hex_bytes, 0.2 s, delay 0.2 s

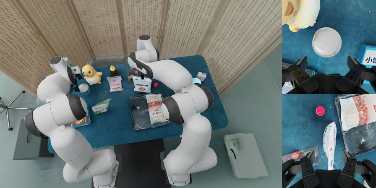R 7 980 595, -2 99 -16, -9 -16 -98, 58. L -506 1042 531, 0 100 -1, 41 -1 -91, 85. Camera 1170, -1 91 40, 100 1 0

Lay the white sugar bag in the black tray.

7FF80887D800800800515800800800800800800000
